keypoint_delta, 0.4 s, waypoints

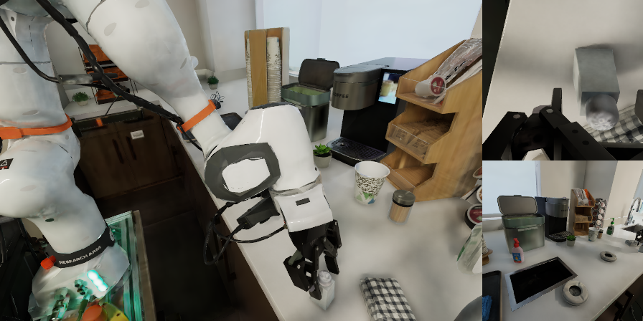R 120 431 274, 24 94 -25, 72 1 70, 64. Camera 484, -4 49 87, 100 9 0

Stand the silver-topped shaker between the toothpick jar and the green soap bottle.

R502507495499501499503500507
